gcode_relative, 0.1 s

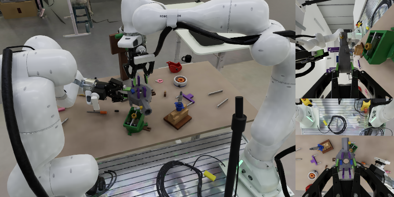R 335 52 264, -26 -1 -96, -6 100 1, 49. L 388 97 170, -48 -88 -1, 0 1 -100, 41. Camera -397 231 834, 72 -21 -66, -28 -96 0

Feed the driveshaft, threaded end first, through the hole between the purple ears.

T1 G91 G1 X3.6 Y-13.3 Z3.6 A0.6 B1.4 C-1.1 S49.4
T2 G91 G1 X0.0 Y0.0 Z0.0 A0.0 B0.0 C0.0 S1.3
